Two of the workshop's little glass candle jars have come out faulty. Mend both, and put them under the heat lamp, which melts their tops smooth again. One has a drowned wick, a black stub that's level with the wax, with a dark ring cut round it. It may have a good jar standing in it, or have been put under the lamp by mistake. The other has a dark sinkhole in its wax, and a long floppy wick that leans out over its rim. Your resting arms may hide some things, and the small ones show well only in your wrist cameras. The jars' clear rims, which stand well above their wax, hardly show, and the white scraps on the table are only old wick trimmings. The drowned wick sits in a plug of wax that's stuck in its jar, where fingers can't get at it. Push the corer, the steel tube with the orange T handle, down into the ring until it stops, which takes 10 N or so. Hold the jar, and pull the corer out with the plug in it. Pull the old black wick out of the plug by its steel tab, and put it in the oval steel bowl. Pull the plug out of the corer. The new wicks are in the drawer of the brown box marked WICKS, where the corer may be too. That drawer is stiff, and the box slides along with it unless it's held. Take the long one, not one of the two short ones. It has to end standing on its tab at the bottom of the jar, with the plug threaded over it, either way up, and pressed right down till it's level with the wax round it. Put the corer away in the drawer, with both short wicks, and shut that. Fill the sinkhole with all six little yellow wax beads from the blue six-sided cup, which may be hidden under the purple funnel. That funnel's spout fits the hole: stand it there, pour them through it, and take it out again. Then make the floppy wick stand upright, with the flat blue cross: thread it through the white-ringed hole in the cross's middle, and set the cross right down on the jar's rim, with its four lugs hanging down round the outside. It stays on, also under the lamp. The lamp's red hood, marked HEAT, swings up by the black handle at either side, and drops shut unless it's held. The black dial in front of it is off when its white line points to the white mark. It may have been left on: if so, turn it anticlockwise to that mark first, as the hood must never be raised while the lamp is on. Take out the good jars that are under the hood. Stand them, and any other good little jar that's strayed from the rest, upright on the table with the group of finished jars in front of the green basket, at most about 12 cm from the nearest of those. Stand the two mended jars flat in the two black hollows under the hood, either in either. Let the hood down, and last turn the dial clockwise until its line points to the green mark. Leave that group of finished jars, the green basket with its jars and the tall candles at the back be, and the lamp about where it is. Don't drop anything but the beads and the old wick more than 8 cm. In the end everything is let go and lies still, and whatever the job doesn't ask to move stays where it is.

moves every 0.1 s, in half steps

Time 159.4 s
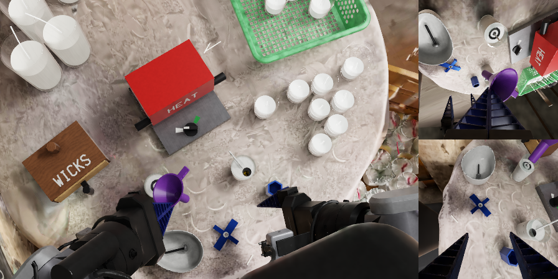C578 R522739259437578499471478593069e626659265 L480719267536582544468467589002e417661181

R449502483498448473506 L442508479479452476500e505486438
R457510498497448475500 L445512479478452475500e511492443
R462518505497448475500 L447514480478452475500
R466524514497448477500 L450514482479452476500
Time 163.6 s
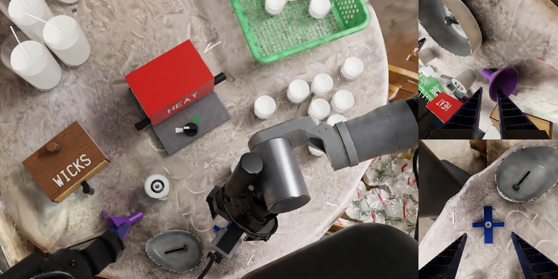C578 R508752256476590464417500556073e585664292 L455746259538582543418551474025e433672163

R491540483
R493528489
R496518491
R498508496499500502494
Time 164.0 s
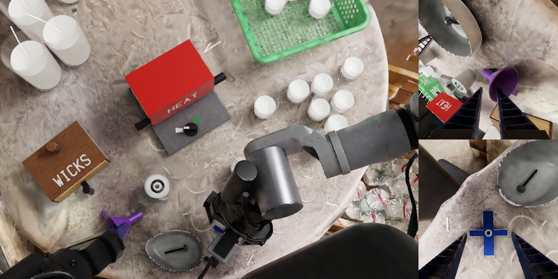C578 R507757254476590464417500556073e583667290 L455746259538582543418551474025e433672163

R499502497499500502494
R500500500500500500488
R500500500500500500488
R500500500500500500488
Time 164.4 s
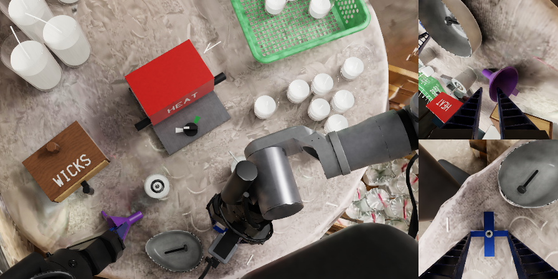C578 R507757254476590464417500556060e583667290 L455746259538582543418551474025e433672163

R499500497500500500488
R499500497500500500494
R500500500500500500494
R500500500500500500494
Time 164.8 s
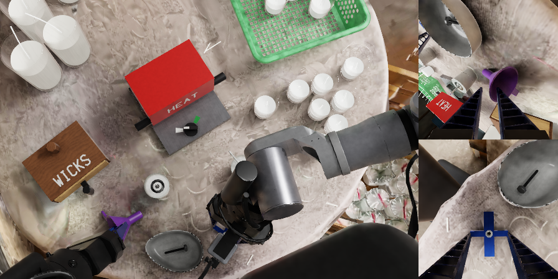C578 R507757254476590464417500556060e583667290 L455746259538582543418551474025e433672162

R500500500500500500504
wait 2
R500490500 L498488496
R501480498 L495478492
R503456507503504499500 L487454487
R510440515504510498500 L481438481
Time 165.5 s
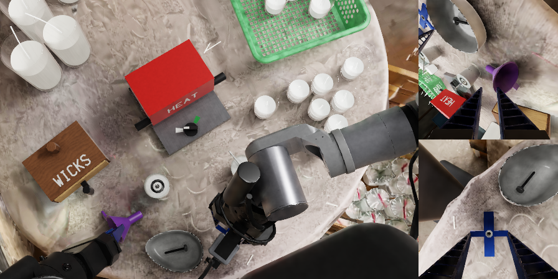C578 R509751255477591465419501558060e584665291 L454740257538582542418552474025e431669162

R518434544506526490500 L485442502501512505500
R530434567510540480500 L492456521503524511500
R505446580506544475500 L500470551506538518500
R478458583501546475500 L506484567505548522500
